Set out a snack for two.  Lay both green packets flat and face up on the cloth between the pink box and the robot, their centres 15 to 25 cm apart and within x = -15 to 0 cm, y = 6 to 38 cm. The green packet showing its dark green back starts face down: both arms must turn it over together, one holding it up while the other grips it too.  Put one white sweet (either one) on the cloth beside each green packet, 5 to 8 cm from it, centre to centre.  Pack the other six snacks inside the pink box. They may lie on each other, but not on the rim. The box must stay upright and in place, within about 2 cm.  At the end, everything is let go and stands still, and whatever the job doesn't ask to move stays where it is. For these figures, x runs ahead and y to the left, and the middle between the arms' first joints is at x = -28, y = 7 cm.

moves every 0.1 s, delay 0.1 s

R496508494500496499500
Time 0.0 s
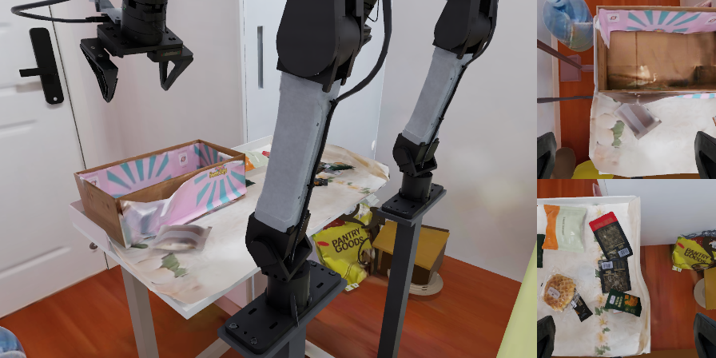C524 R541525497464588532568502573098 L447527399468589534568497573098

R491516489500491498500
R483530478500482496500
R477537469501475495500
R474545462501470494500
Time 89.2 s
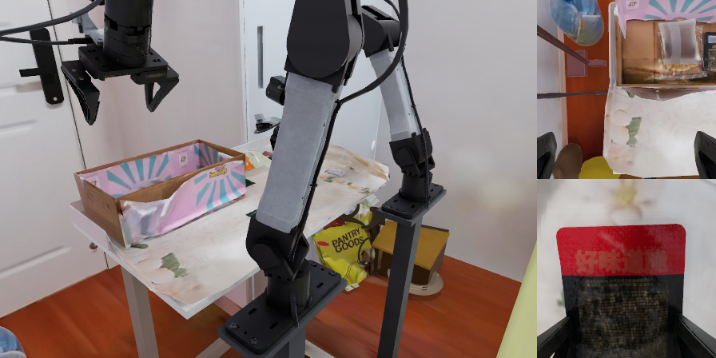C524 R510598511477597505532503595070 L442534392468590530568499574098

R484418488507509507500
R466413479510511510500
R453429462509512509500
R448446452507514508500
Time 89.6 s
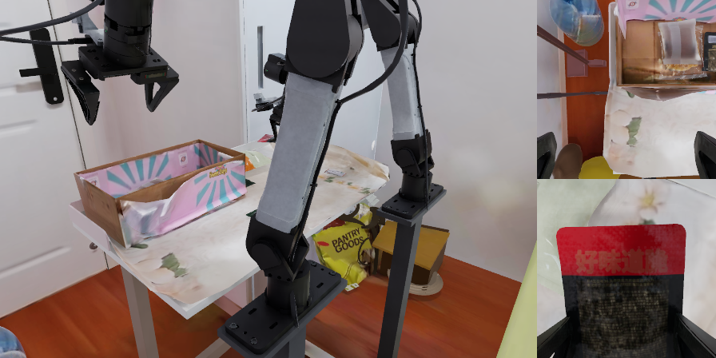C524 R507580504477597507537502593070 L442534392468590530568499574098

R447458450506516507500
R449461451505517507500
R448463453505518507500
R447469453504518506500
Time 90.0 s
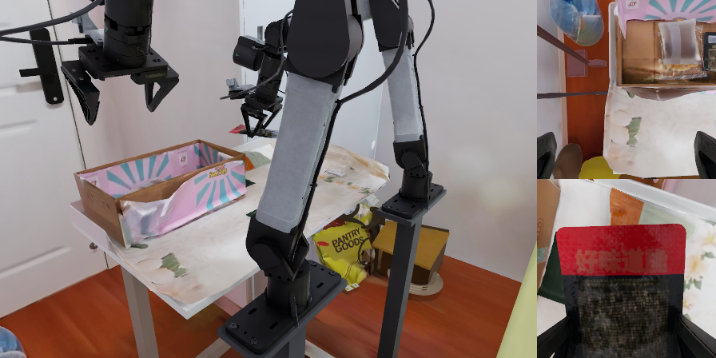C524 R488569484473596512543501590070 L442534392468590530568499574098

R448474452504518505500
R448473452504518506500
R448479453505519507500
R449486454505519508500
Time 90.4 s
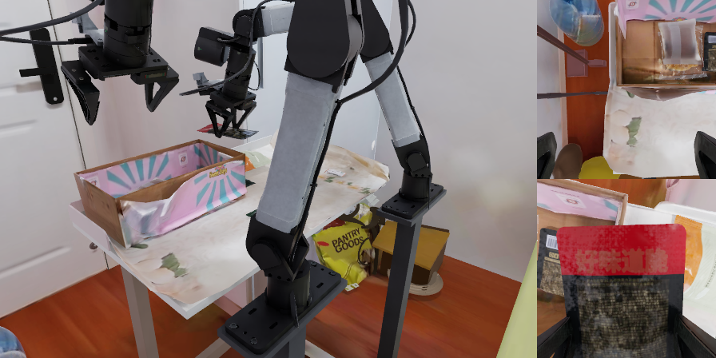C524 R471564466474595516552499586070 L442534392468590530568499574098

R460510465505519508500
R469528475505519508500
R483540490504516506500
R495550499504513503500
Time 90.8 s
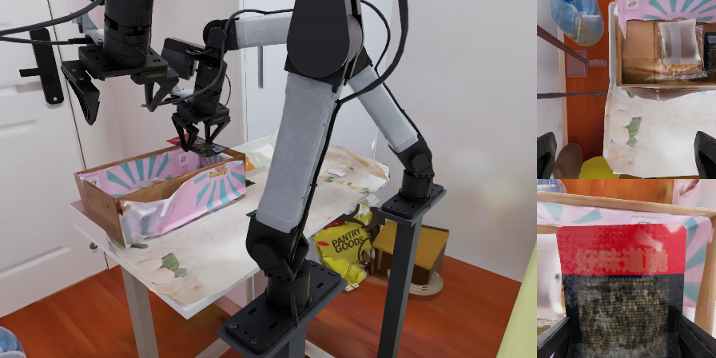C524 R456570453470593523563501578070 L442534392468590530568499574098

R503549503503509500500
R505542502503506499500
R503528501503504499500
R502518501503503500500
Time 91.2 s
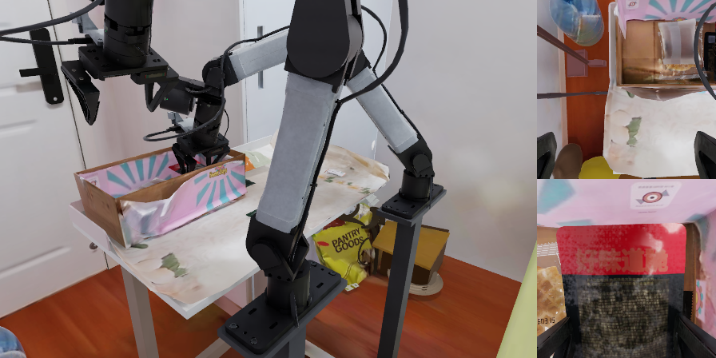C524 R456586453472592525568501573070 L442534392468590530568499574098

R500508500503502501500
R500502500503502501500
R500499500503502501500
R500498500503502501500
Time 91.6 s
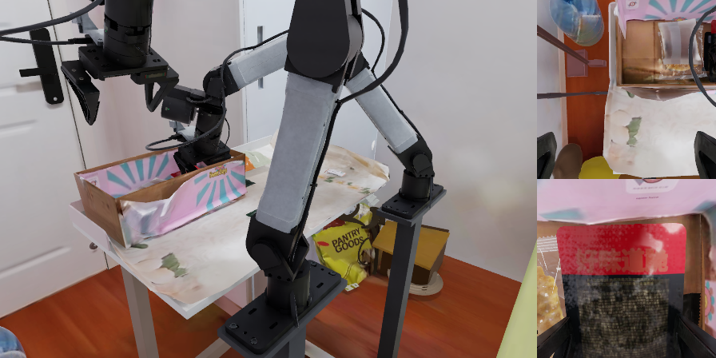C524 R457590453472593526569501572070 L442534392468590530568499574098

R500498500503502501500
R500498500503501501500
R500498500503501501500
R500498500503501501500
R499497500503501501500
R499497500503501501500
R499497500503501501500
R499497500503501501500
R499497500503501501500
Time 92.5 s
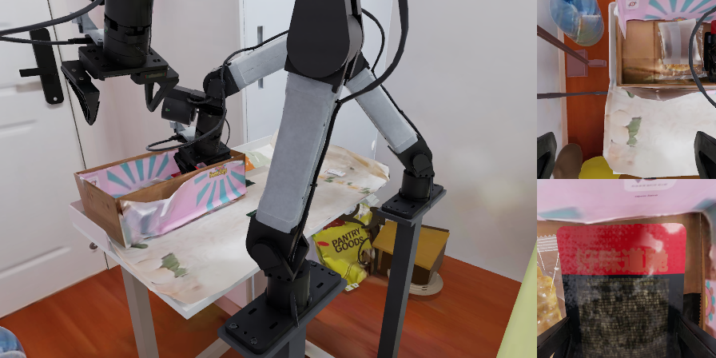C524 R457590453472593526569501572070 L442534392468590530568499574098

R499497499503501501500
R499497499
R499498500
R499498501
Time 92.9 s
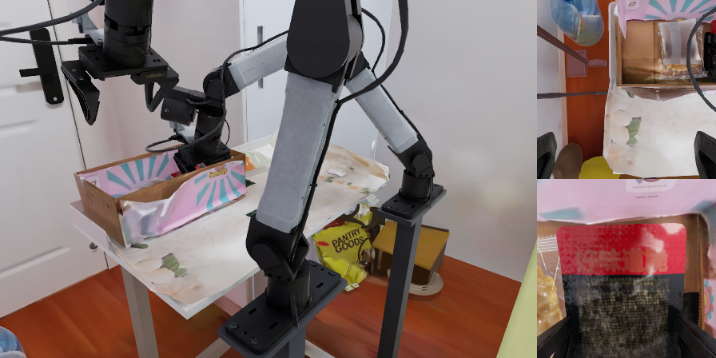C524 R457590453472592528569499572070 L442534392468590530568499574098

R499498501
R499498500
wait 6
R499498500500500500514
R499499500500500500514
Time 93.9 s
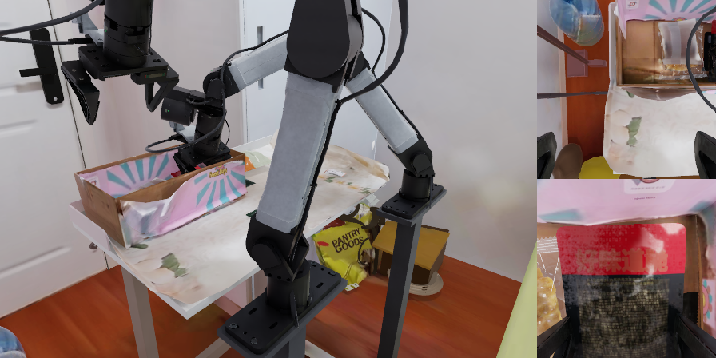C524 R457590453472592529570499572073 L442534392468590530568499574098

R499498500500500500508
hold
hold
hold
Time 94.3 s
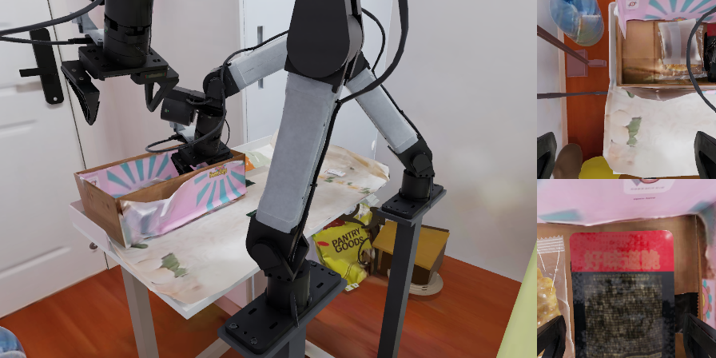C524 R457590453472592529570499571083 L442534392468590530568499574098

R499488500
R498478500
R495457500
R495440500500500503500
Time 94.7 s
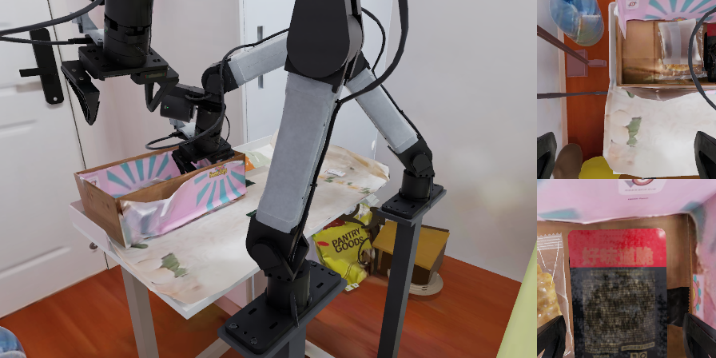C524 R458586453475592529570496571083 L442534392468590530568499574098

R497432507498500504500
R503432514497500502500
R517453532495500500515
R525474549494500500515
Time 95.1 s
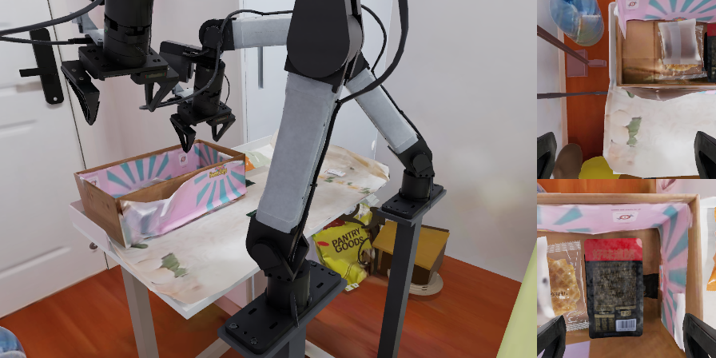C524 R460566455476593528570496571087 L442534392468590530568499574098

R539498559494500497507
R544502559494498498500
R544505553494496500500
R543510550494495500500
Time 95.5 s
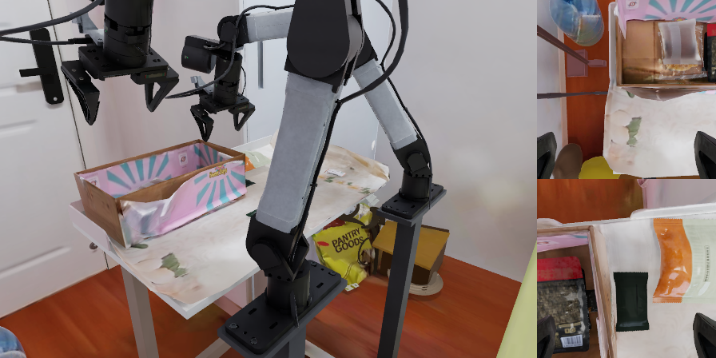C524 R471568475481595525574497567098 L442534392468590530568499574098

R537517542494494499500
R531522536495494499500
R518523522495494499500
R511522512495494500500
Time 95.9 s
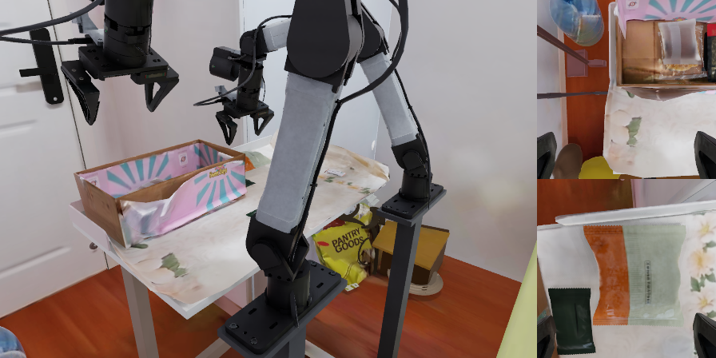C524 R483577491484596521574497567098 L442534392468590530568499574098

R503517505496495502500
R503518501496496500500
R504513499497497499500
R504510499497498499500
